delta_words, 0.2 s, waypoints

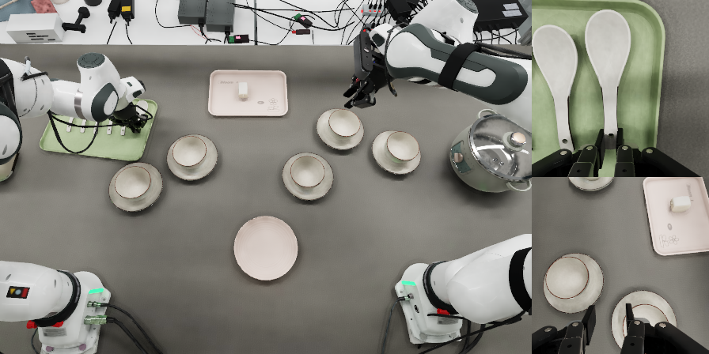R 261 744 558, -38 92 2, 5 0 100, 36. L -445 1018 613, -1 100 0, 100 1 -6, 16. Camera 1039, 3 92 39, 100 -3 0

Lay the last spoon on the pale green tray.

R right 0 open 1 L left 2 down 2 near 7 tipnear 1 ccw 1 close 15
